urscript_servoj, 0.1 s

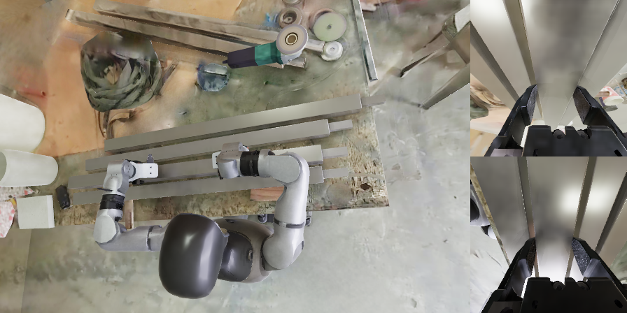R joints -109 -29 77 -9 63 81 38, 226 1 101, -2 5 -100, 99 12 -1, 52. L joints -76 114 -87 1 -2 1 -72, 177 402 97, -3 27 -96, -99 -11 1, 52. Camera 154 -205 857, 11 31 -94, 4 -95 -31
servoj([-1.9105, -0.5024, 1.3433, -0.1535, 1.1009, 1.4218, 0.6641]) # right
rq_move(95) # right
servoj([-1.3308, 1.9846, -1.5168, 0.0170, -0.0309, 0.0094, -1.2498]) # left
rq_move(94) # left

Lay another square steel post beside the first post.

servoj([-1.8613, -0.4992, 1.3268, -0.1819, 1.1106, 1.4307, 0.5673]) # right
rq_move(221) # right
servoj([-1.3072, 1.9990, -1.5497, -0.0227, -0.0383, 0.0476, -1.1462]) # left
rq_move(222) # left
